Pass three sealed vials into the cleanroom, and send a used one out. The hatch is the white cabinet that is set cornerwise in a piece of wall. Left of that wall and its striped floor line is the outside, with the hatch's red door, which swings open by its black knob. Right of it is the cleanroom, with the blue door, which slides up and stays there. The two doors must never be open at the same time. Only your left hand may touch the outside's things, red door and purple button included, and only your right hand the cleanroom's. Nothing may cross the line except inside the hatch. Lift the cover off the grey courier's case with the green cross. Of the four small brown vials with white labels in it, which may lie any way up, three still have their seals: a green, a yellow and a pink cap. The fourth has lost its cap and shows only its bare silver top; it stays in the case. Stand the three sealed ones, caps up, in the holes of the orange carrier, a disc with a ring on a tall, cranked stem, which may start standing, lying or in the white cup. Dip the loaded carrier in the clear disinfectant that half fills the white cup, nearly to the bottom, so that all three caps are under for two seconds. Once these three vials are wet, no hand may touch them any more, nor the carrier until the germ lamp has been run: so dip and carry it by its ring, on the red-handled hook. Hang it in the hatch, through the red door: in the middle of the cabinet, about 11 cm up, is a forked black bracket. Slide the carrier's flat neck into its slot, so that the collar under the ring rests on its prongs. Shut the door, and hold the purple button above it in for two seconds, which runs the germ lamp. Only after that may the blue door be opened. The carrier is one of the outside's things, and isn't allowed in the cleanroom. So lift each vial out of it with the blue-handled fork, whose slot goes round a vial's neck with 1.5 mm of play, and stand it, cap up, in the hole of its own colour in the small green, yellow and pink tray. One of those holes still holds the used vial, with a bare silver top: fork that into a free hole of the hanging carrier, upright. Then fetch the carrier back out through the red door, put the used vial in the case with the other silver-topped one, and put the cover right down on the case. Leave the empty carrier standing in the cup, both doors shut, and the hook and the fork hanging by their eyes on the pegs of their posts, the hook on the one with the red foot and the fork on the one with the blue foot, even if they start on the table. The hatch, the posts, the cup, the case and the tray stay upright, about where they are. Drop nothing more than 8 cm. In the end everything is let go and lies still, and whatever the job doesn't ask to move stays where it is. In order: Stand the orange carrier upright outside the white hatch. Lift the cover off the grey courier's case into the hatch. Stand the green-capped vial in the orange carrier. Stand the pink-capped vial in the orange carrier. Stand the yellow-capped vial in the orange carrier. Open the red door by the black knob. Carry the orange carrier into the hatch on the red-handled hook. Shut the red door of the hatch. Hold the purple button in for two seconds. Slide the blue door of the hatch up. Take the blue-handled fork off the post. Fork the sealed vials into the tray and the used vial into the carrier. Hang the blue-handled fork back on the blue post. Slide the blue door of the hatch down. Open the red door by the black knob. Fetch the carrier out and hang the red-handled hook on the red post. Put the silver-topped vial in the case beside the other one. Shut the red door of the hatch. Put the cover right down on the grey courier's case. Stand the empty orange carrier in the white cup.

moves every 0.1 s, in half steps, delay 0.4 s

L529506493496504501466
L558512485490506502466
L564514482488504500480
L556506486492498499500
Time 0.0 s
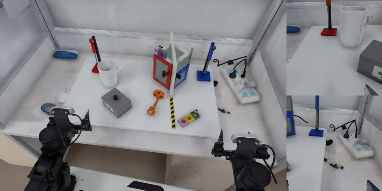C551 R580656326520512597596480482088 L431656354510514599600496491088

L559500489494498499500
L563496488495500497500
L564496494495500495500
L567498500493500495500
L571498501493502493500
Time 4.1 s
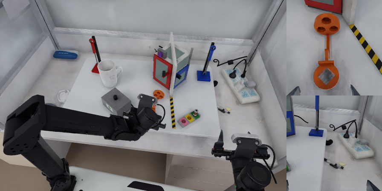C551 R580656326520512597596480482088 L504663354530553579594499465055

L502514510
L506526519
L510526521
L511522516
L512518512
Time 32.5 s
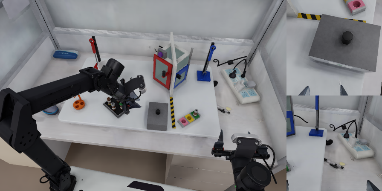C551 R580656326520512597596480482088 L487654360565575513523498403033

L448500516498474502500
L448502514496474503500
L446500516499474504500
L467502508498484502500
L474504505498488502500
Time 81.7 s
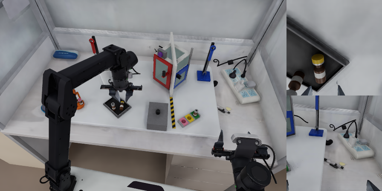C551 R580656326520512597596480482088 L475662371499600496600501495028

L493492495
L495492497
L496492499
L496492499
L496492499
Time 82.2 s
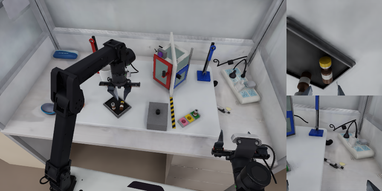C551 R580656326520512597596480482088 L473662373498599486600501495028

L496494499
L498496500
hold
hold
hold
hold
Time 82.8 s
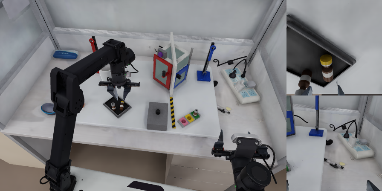C551 R580656326520512597596480482088 L473661372498599485600501495028

L499516496
L501530494
L501532496
L504526499
L504522499
L504520499502498498500
L504516499
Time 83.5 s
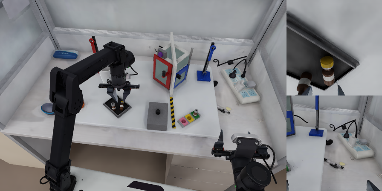C551 R580656326520512597596480482088 L472666371498599484600502495028

L504514501
L504514499
L504516499
L504514499
L504508499
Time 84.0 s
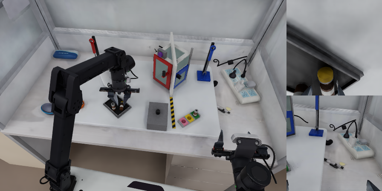C551 R580656326520512597596480482088 L472670371498599485600501495028

L504504499
hold
hold
hold
hold
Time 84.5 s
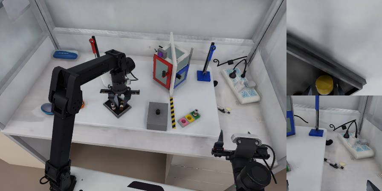C551 R580656326520512597596480482088 L472672371498599485600501495028

hold
L500500500500500500472
L500500500500500500472
L500500500500500500485
L500500500500500500485
L500500500500500500485
hold
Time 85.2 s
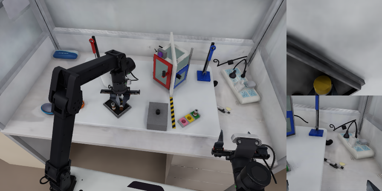C551 R580656326520512597596480482088 L473672370499599485600501495015

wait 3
L505470495506502499490
L508440490513502496490
L515428483525506493490
L517436481535508492490
L501456486539508491490
L487468494541508488490
L467480500543508488490
L456486506545508488490
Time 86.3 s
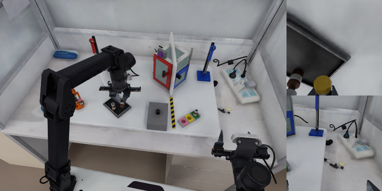C551 R580656326520512597596480482088 L475662367502600496600497492015

L445490510545510488490
L441492511545512490490
L437494510545512490490
L435494512547512489490
L437494512546512487490
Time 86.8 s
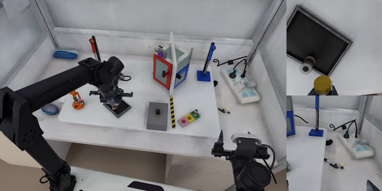C551 R580656326520512597596480482088 L468656362513596526598491485015

L439492511546514487490
L439492511545514490490
L439494511545516490490
L441498513547516489490
L444500514547516491490
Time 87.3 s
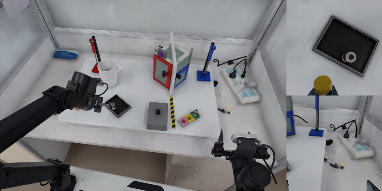C551 R580656326520512597596480482088 L450657360523581554596489475015

L442502517549516491490
L442504517549518491490
L448506518548518493490
L458502516542518496490
L466498514536514497490
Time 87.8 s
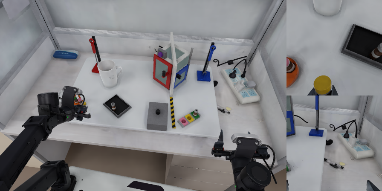C551 R580656326520512597596480482088 L434661360534557575593488466015

L481492510527510501490
L485492509523508502490
L483496507520508500490
L481500506518508499490
L487498504516508501490
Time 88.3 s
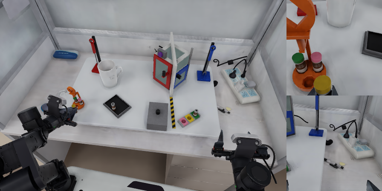C551 R580656326520512597596480482088 L422666363543533584590491457015

L489498504516506501490
L489498504514506501490
L489498504514506499490
L488498502514506499490
L492496501510504500490
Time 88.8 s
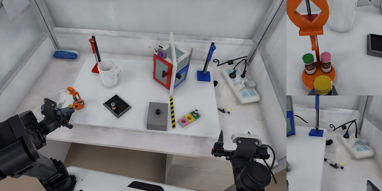C551 R580656326520512597596480482088 L418667364547522585588494453015

L498494500506502501490
L502496500
hold
hold
hold
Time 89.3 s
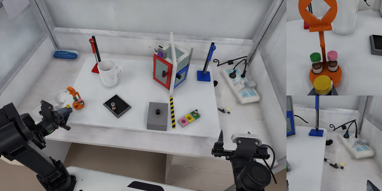C551 R580656326520512597596480482088 L415667364549516586587497451015

hold
hold
hold
L506500513
L510500523
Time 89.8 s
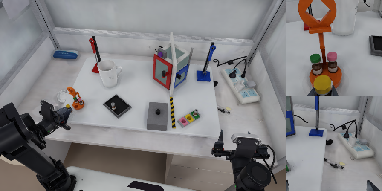C551 R580656326520512597596480482088 L416667364549515586587497451015

L509500527
L502500524503496504490
L502500520
L501498518
L501500518
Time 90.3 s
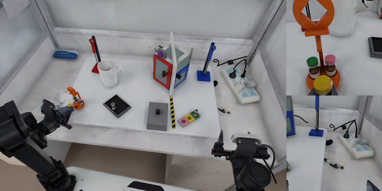C551 R580656326520512597596480482088 L417667366550515585587497450015

L501502518
L503500518
L500500512
L497500507
L495500505
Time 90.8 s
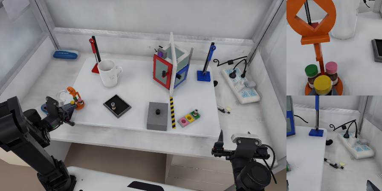C551 R580656326520512597596480482088 L419668370550515586587498450015

L495498505
L497498505
L496500503
hold
hold
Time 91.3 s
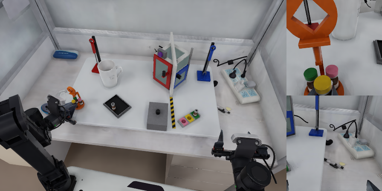C551 R580656326520512597596480482088 L419668372549515586587498450015

hold
L500500502
L502502502
L502506502
L500512500
L500516500
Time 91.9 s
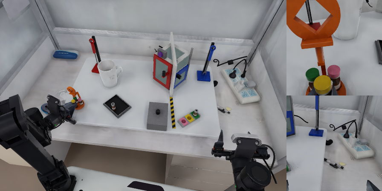C551 R580656326520512597596480482088 L419668372548515586587498451015

L502516500
L502510498
hold
hold
hold
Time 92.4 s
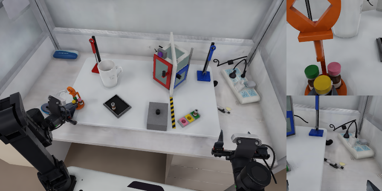C551 R580656326520512597596480482088 L419670372548515586587498451015

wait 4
L500500500500500500514
L500500500500500500510
L500500500500500500506
hold
hold
